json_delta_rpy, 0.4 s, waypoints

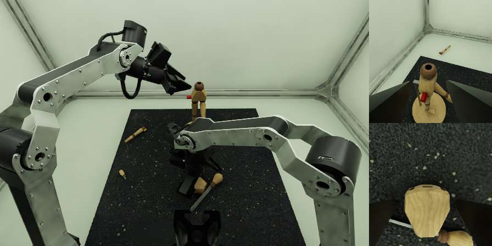R 240 -1 23, -1 1 -100, 90 -43 -1, 82. L 450 29 272, 34 -78 -52, -92 -39 -1, 50. Camera -44 9 591, 70 4 -71, 3 -100 -3

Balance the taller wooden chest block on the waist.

{"right": {"position": {"x": -0.9, "y": -3.1, "z": -5.8}, "rotation": {"roll": -0.1, "pitch": 0.6, "yaw": -0.5}, "grip": 0.92}, "left": {"position": {"x": 0.0, "y": -0.2, "z": 0.1}}}
